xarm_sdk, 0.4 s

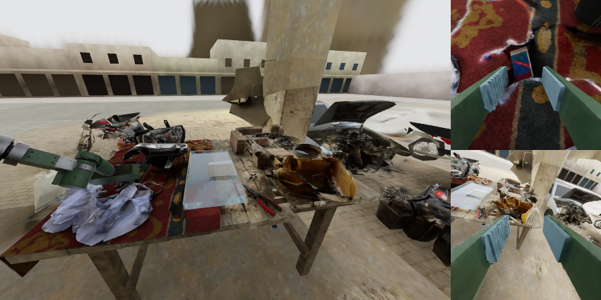R 261 -469 311, 93 3 -37, 13 -95 27, 45. L 679 448 16, 61 19 -77, 30 -95 0, 48. Base. Camera 132 -3 430, 91 0 -42, 0 -100 0
right.set_servo_cartesian([261.2, -468.8, 310.6, 144.1, -62.8, 40.7])
right.set_gripper_position(441)
left.set_servo_cartesian([678.7, 448.3, 16.4, -179.9, -39.8, 17.4])
left.set_gripper_position(471)
base.move(0.0, 0.0, 0.0)

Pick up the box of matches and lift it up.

right.set_servo_cartesian([261.3, -468.8, 310.5, 144.1, -62.8, 40.8])
right.set_gripper_position(435)
left.set_servo_cartesian([679.9, 448.9, 14.3, -179.9, -39.8, 17.4])
left.set_gripper_position(411)
